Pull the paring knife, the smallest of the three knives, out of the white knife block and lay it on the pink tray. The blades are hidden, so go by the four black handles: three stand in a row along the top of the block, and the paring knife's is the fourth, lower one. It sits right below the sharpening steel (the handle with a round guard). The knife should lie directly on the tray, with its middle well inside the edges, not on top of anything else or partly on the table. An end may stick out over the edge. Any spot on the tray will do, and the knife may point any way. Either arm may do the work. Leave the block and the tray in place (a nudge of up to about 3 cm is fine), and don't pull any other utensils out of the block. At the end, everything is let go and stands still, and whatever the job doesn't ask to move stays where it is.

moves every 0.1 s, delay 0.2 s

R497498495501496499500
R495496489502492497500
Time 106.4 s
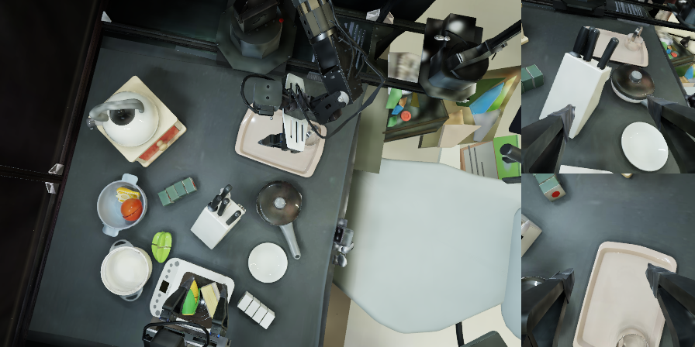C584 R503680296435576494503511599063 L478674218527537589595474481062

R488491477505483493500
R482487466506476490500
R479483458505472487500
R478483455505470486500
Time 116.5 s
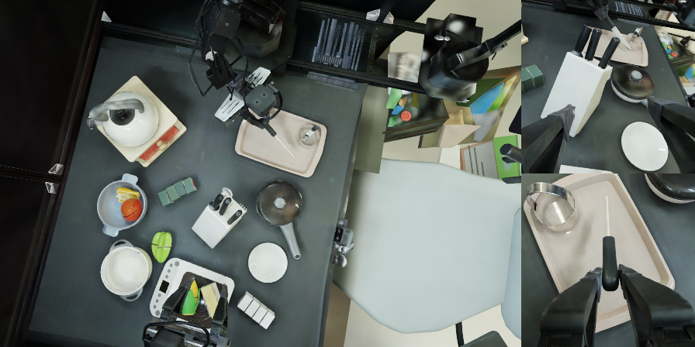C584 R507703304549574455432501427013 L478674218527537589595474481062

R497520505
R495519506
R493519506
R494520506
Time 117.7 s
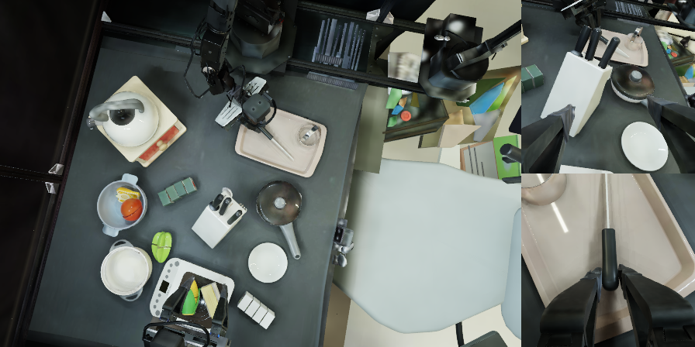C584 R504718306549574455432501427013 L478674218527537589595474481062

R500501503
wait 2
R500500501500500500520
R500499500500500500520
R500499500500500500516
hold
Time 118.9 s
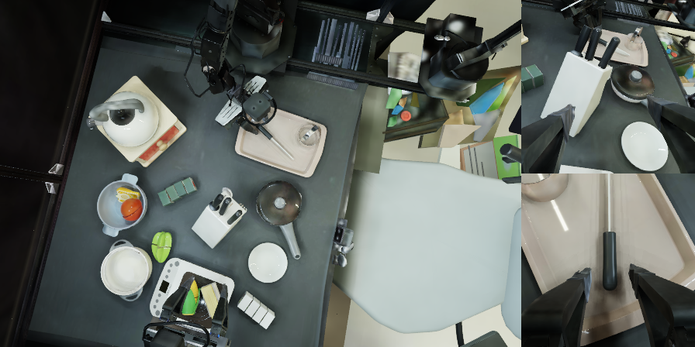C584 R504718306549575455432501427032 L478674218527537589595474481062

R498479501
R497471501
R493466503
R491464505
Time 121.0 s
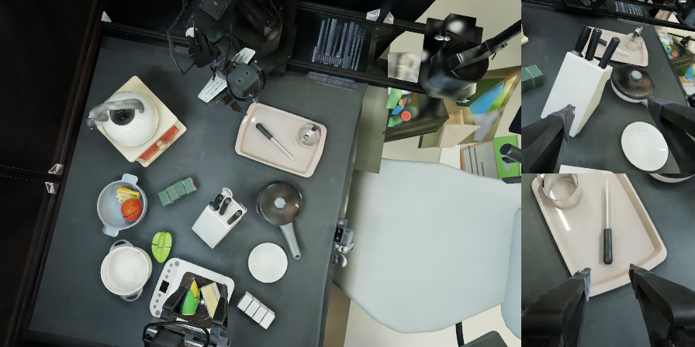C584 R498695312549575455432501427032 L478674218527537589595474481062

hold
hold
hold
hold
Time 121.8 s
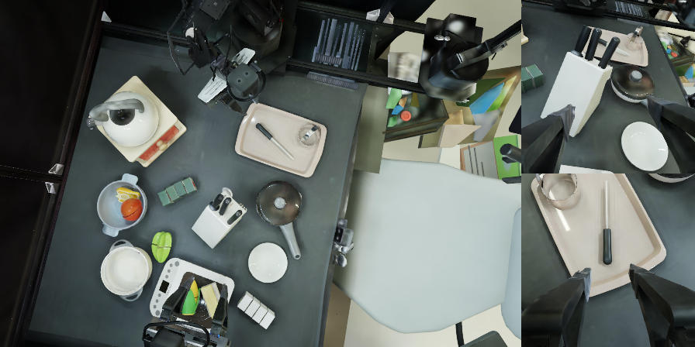C584 R498695312549575455432501427032 L478674218527537589595474481062

hold
hold
hold
hold
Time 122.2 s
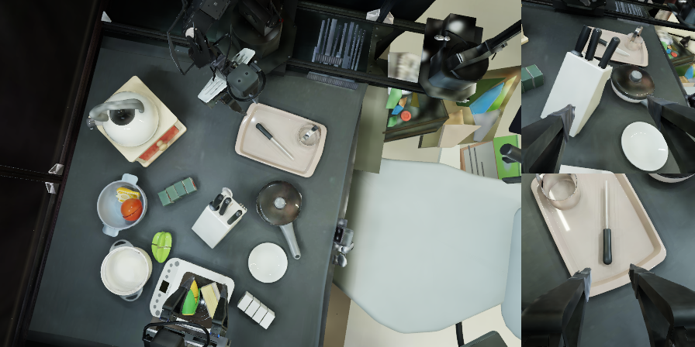C584 R498695312549575455432501427032 L478674218527537589595474481062

done
